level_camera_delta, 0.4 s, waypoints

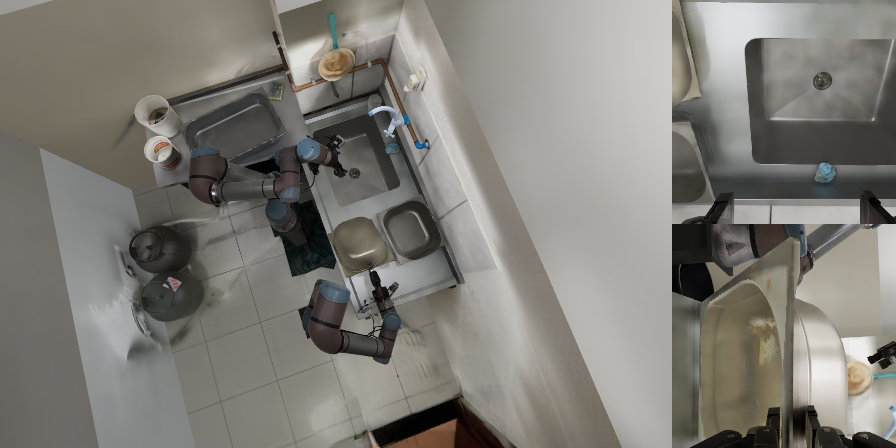R 169 1617 82, -34 8 94, 3 -100 9, 21. L 28 1397 539, 45 88 16, -34 0 94, 88. Camera 1784, 0 98 18, 100 0 0

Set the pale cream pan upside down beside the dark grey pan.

R519613429481499494479
